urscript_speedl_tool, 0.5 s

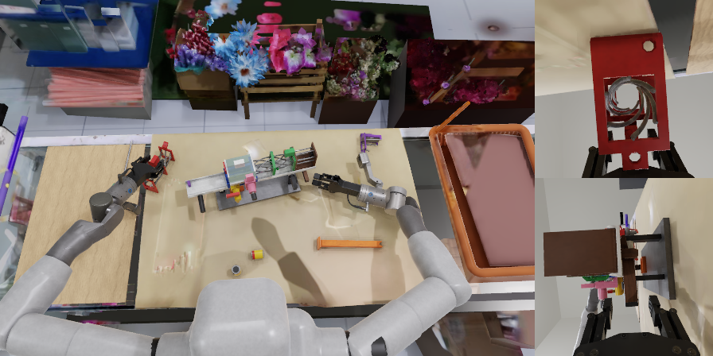R 154 1057 457, -96 1 29, 1 100 0, 43. L -373 1036 516, 29 50 82, -94 0 34, 42. Camera 1125, -1 92 40, 100 1 0

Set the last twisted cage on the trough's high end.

speedl(in_tool([0.000, 0.000, 0.000, 0.00, 0.00, 0.00]), a=5) # right
rq_move(101) # right
speedl(in_tool([0.001, 0.001, 0.007, 0.00, 0.00, 0.00]), a=5) # left
rq_move(105) # left
